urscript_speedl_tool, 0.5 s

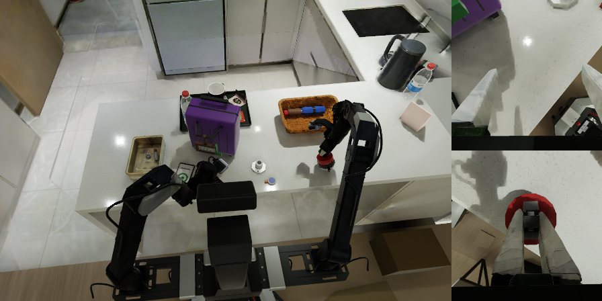R 394 925 598, -9 99 4, 67 4 74, 14. L -35 927 479, 48 66 58, 74 6 -67, 90. Camera 1018, -2 83 55, 100 2 0

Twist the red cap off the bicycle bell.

speedl(in_tool([0.108, -0.211, -0.033, 0.00, 0.41, -0.43]), a=5) # right
rq_move(255) # right
speedl(in_tool([0.009, 0.007, 0.023, -0.69, 0.41, 0.53]), a=5) # left
rq_move(10) # left
